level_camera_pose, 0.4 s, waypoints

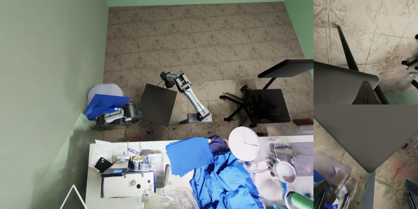R -243 1209 146, 12 97 23, 48 15 -86, 98. L 170 1212 488, 36 93 -1, 89 -34 30, 0. Camera 997, 0 98 22, 100 0 0
R439802287512597523548515414098 L542803372536593499589466530000

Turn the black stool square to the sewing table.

R441816288512597523548515414098 L544817373539592503588462530000
